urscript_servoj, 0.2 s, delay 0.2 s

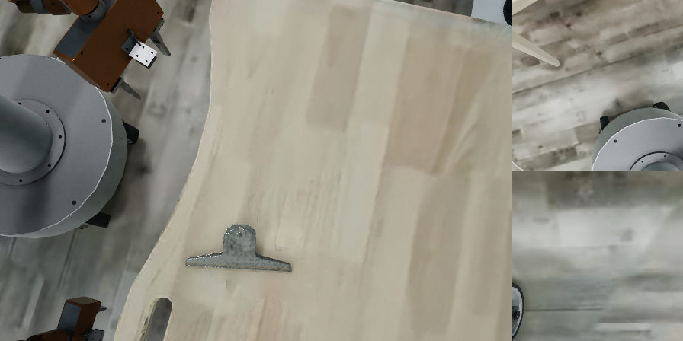R joints 116 -89 -70 -79 11 53 -7, 395 -410 -399, 12 3 -99, 1 -100 -2, 84. L joints 25 115 -42 -123 28 140 -31, 484 124 73, 30 -8 -95, -27 -96 -1, 84. Camera 743 -121 748, -5 19 -98, 96 27 0
servoj([2.0265, -1.5524, -1.2226, -1.3825, 0.1990, 0.9235, -0.1265]) # right
rq_move(0) # right
servoj([0.4298, 2.0093, -0.7373, -2.1473, 0.4838, 2.4468, -0.5384]) # left
rq_move(1) # left

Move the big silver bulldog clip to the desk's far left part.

servoj([2.0256, -1.5499, -1.2221, -1.3786, 0.2015, 0.9181, -0.1284]) # right
servoj([0.1541, 2.0078, -0.7388, -2.1281, 0.2064, 2.6012, -0.6908]) # left
